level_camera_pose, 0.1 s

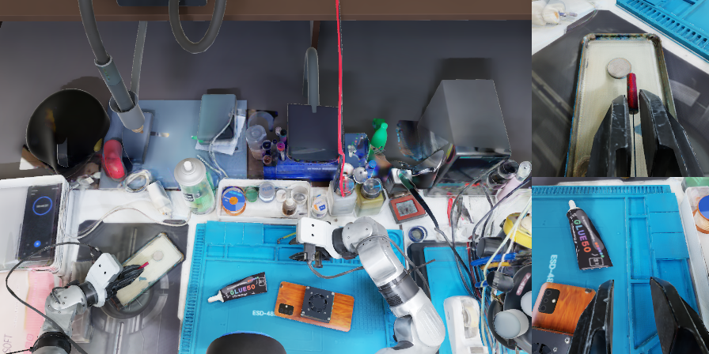R 37 937 304, -78 62 4, 7 1 100, 24. L -298 1008 285, 66 50 56, 65 -2 -76, 6. Camera 1043, -2 89 45, 100 2 0
R509734326422562504507501600024 L425752321566550556565498424006

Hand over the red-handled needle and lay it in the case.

L425753321566550556566498425000
